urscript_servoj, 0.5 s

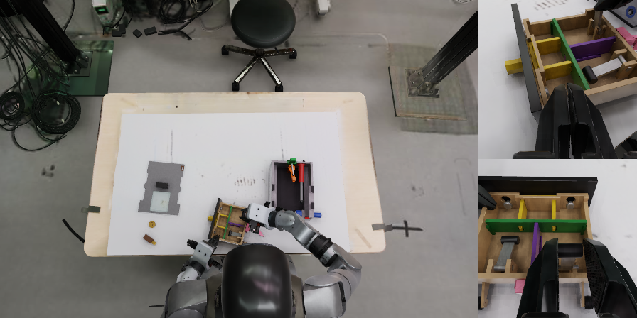R joints -23 -34 47 0 16 14 29, 221 14 60, 22 79 -57, 97 -25 2, 18. L joints 30 22 -16 2 -5 -21 -17, 153 96 37, 77 -48 -42, -51 -86 5, 0. Camera 65 38 1115, 31 -1 -95, -1 -100 1
servoj([-0.4006, -0.5850, 0.8175, 0.0005, 0.2778, 0.2474, 0.5012]) # right
rq_move(200) # right
servoj([0.5162, 0.3901, -0.2844, 0.0275, -0.0910, -0.3631, -0.2920]) # left
rq_move(255) # left

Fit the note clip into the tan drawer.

servoj([-0.4061, -0.5648, 0.8268, 0.0086, 0.2699, 0.2502, 0.4912]) # right
rq_move(206) # right
servoj([0.5182, 0.3938, -0.2857, 0.0367, -0.0915, -0.3397, -0.2928]) # left
